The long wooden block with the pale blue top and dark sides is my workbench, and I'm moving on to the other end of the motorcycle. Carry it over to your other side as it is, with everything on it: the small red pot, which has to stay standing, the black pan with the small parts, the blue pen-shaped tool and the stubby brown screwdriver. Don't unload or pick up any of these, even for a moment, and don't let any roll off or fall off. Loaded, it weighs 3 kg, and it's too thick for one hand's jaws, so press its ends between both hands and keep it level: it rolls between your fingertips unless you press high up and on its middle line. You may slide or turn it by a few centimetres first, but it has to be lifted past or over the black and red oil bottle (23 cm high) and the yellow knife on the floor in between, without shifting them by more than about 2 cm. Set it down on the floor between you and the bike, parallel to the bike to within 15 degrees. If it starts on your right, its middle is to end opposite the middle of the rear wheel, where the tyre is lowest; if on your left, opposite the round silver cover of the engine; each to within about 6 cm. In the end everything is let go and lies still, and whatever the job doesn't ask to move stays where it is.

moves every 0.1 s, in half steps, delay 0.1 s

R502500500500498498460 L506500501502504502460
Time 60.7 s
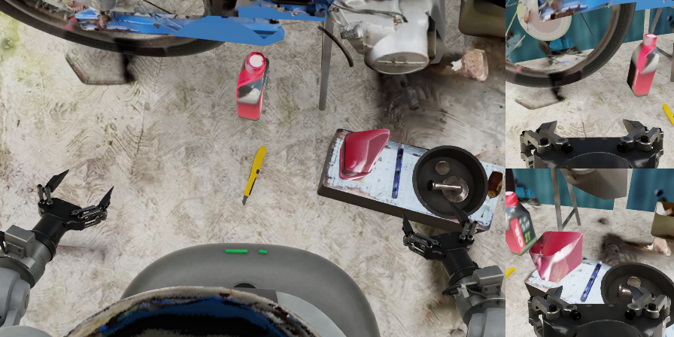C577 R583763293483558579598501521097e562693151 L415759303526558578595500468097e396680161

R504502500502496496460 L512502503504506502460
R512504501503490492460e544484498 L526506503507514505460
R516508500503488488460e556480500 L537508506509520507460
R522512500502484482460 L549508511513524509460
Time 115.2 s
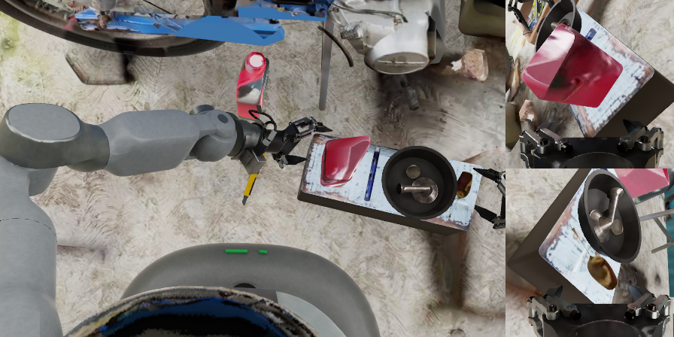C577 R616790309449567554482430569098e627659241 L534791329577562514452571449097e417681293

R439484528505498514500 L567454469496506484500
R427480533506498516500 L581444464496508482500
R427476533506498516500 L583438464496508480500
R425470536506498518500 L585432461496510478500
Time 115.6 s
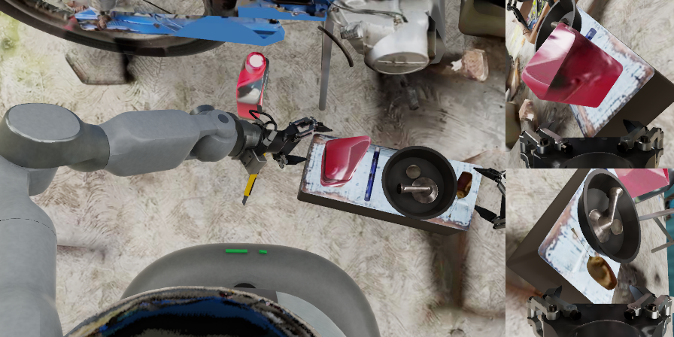C577 R616790309449567554481430569099e627658241 L534791329577562514452571449097e417681293

R423464536508496517500 L583428462496510478500
R423460536508496517500 L581424462496510478500
R500500500500500500500 L500500500500500500500
R500500500500500500500 L500500500500500500500
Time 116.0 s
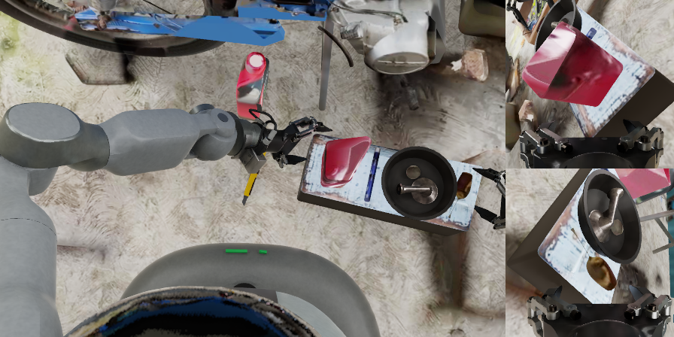C577 R615789309449567554481430569099e627657240 L533791330577563514451571449097e417680293

R506512499 L509496493
R502508502 L511494493
R504508500e498506502 L511494493
R504502500 L511494493
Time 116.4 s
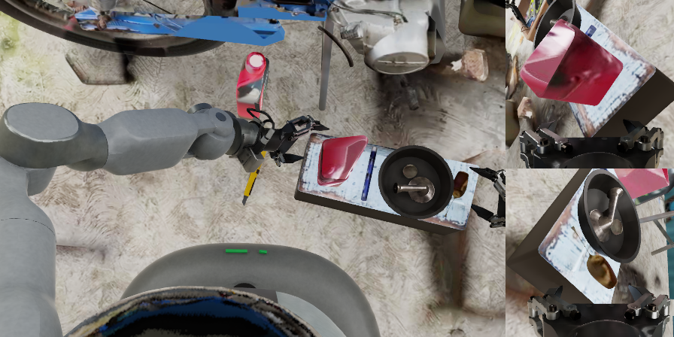C577 R615790309448567554481430569097e627658241 L533791330576563514451571449097e417680293

R504502500 L511496493
R504502500 L509496493
R504502500 L509496493
R510502499 L502496496
R516504496 L496494496
R518504496 L492494497500502496500
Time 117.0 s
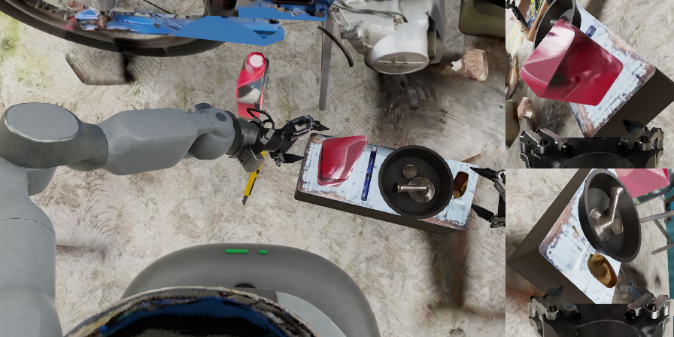C577 R615790309448567554481430569097e627659241 L533791330576563514451571449097e416680293

R514504497 L490498499
R514504497 L486502503
R516504494 L480504504
R514504495 L480504506
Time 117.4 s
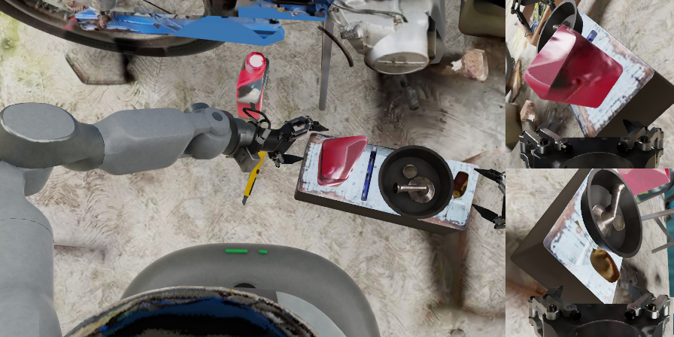C577 R618791308448567554481430569097e626660241 L532790329578561513452572449097e415680293

R510504497500502500500 L482506506500498500500
R506502497 L486504505
R506502497 L485506508
R506500499 L487506507
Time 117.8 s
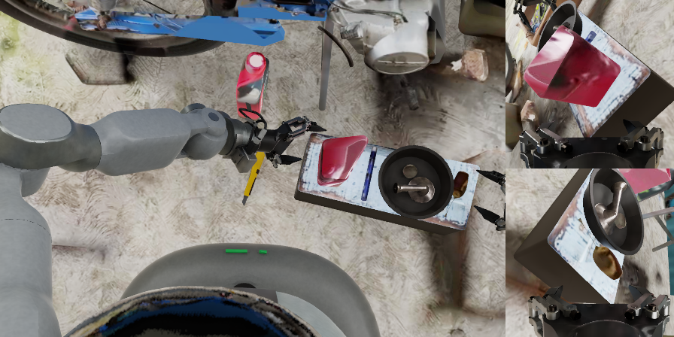C577 R619791308449567554482430569097e626661241 L531790329579561512453572449097e414680293

R504500500 L489506507
L489506507
L489506507
L489506507
L489506507
L491504507
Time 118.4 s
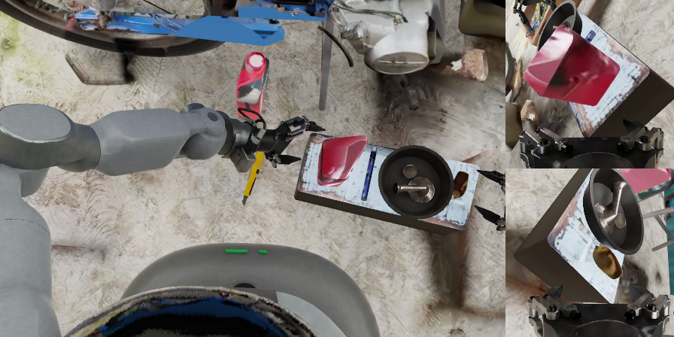C577 R619791308449567554482430569097e626661241 L530790329579561513453572448097e414680293

L494502505
L496502502
hold
hold
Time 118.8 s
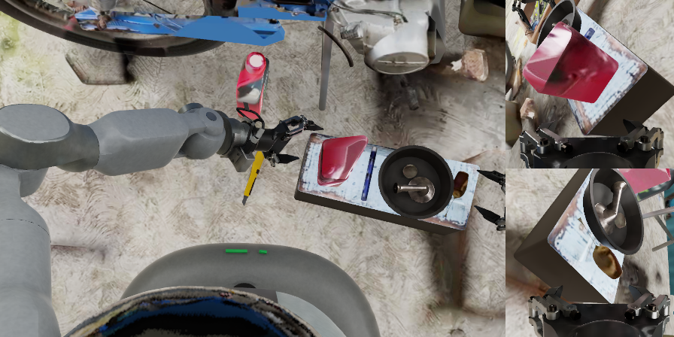C577 R619791308449567554482430569097e626661241 L530790330578561513453572448097e414680293

R492498503 L506502501
R484496506 L510504503502500502500
R481494508 L514504501
R486494505 L510502499
R490496503 L506502499
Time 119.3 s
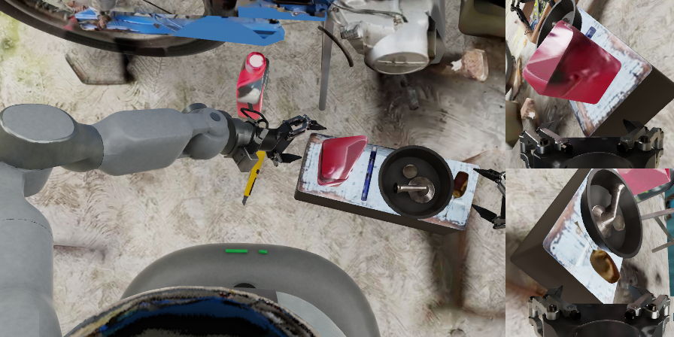C577 R617791309449567554482430569097e627659241 L531791330578561514453572449097e415680293

R494498503 L504502500
R496500502 L504500498
hold
R492500503 L508498497
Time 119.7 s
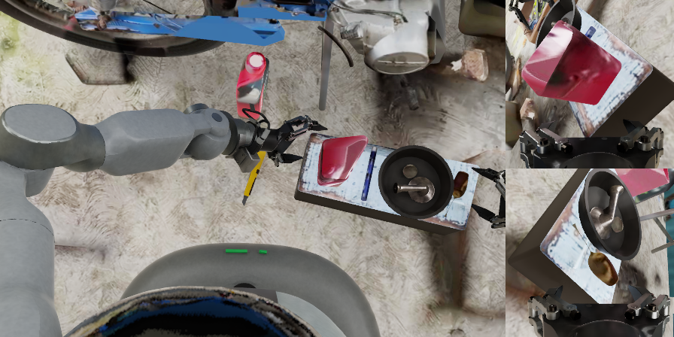C577 R616790309449567554482430569097e627659241 L532791330578561514452572449097e416681293

R486498505 L513496493
R482498506 L517494490
R488498505 L515494490
R488496505 L513494493
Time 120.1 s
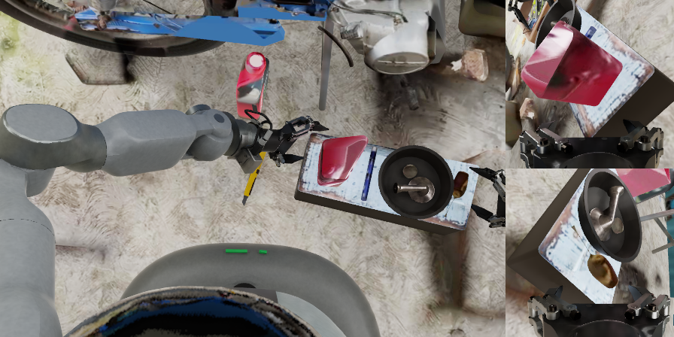C577 R615791309449567554482430569097e627658241 L532791330577562514452572449097e416681293

R490496505 L513494493
R490496505e497502510 L511494493
R490498505e495502511 L511494493
R488500501 L513494493
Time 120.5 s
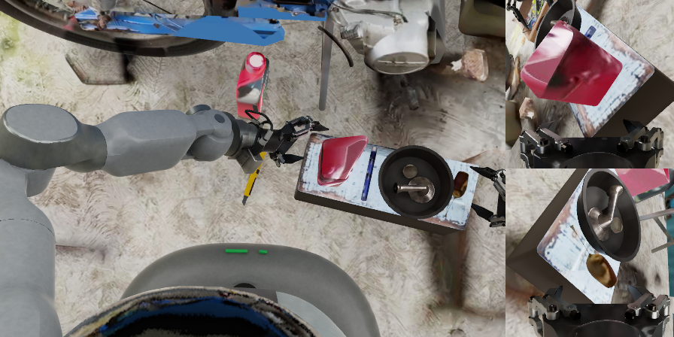C577 R615790309450567554482430569097e627658241 L532791330577562515452572449097e416681293

R488500503 L513494493
R488500503 L511494493
R488500503 L511494493
R488500503 L513494493
R488500503 L513494493
R490500501 L511494493
R490500501 L511494493
R490500503 L511494493
R480498506501498506500 L521488486497504494500
R469496511503498508500 L530484481497504492500
R461494516503498508500 L540478476497504490500
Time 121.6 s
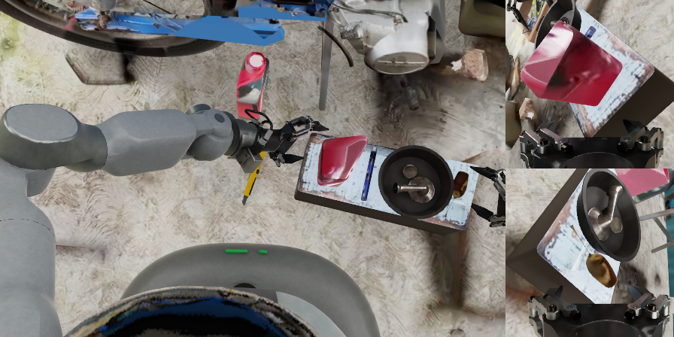C577 R615790310449567554482430569097e627658242 L532791330577562514452572449097e416681293

R452492519503496510500 L551472471497506488500
R450490519503496510500 L553468471497506488500
R450488521503498510500 L555466470497506488500
R450488523503498510500 L558464472497506488500
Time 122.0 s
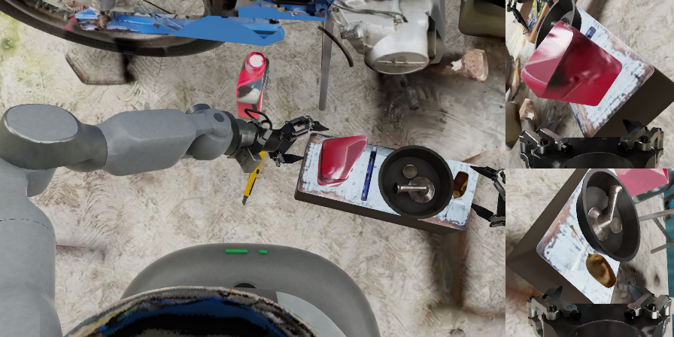C577 R615790310449567554482430569099e627658242 L532791330577562514452572449097e416681293

R452486523503498512500 L558460472497506488500
R452484523505498512500 L560458474497506486500
R452484525505498512500 L560456474497504486500
R452482527505498512500 L562454476497504486500
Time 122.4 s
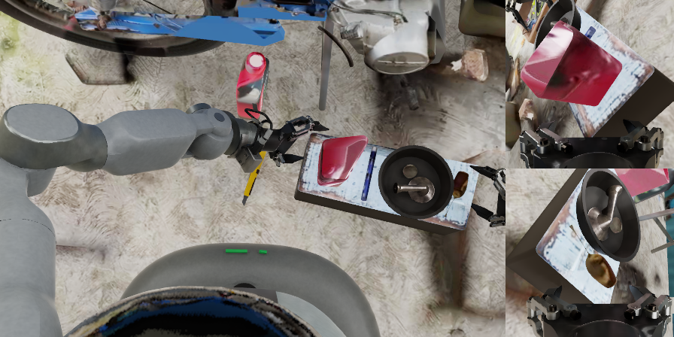C577 R615790310450567554482430569099e627658242 L532791330577562514452571449097e416681293

R452480527505498512500 L564452476499504486500
R452478527505498512500 L564450476498506484500
R452476527505498512500e496494517 L562448476496506484500
R452472527505500512500e497492514 L562444476496506484500
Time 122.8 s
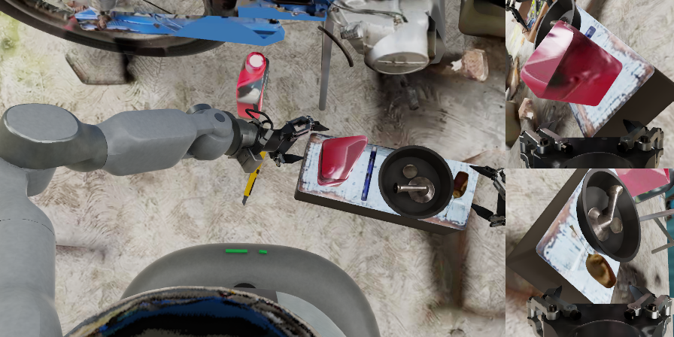C577 R615790310450567554481430569099e627657242 L533791330577562514451571449097e416680293

R452472525505500512500 L562440476496506484500
R452470525505498514500 L562440476498506484500
R452470527505498514500 L562440476498504484500
R454472527505500514500 L562442476498506484500
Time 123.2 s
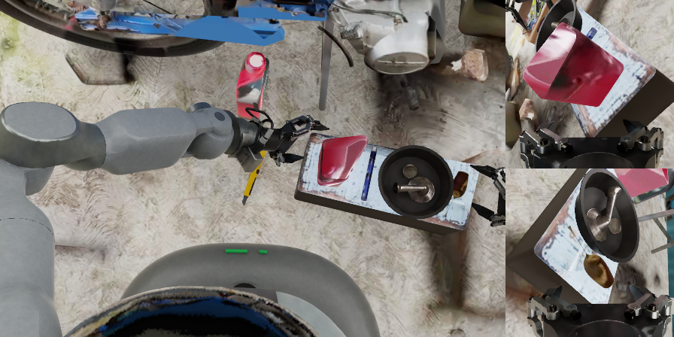C577 R615789310450568554481430569099e627656242 L533790330577562514451571449097e416680293

R454474527505500514500 L562444474496506484500
R454478527505500514500 L562450476496506484500e508508497
R454482527505498514500 L562454476496506484500e510512495
R454486527505498514500 L562456476496506484500
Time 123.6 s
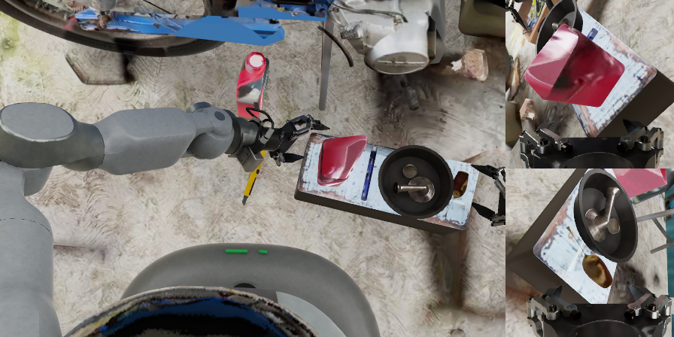C577 R615789310450567554481430569099e627656242 L533789330577563514451571449097e415680293

R454490527505498512500 L562460476498504484500
R452492527505500512500 L562462476498504484500
R452494527505498510500 L564464476498504484500
R460498520503498508500 L554472478497504488500
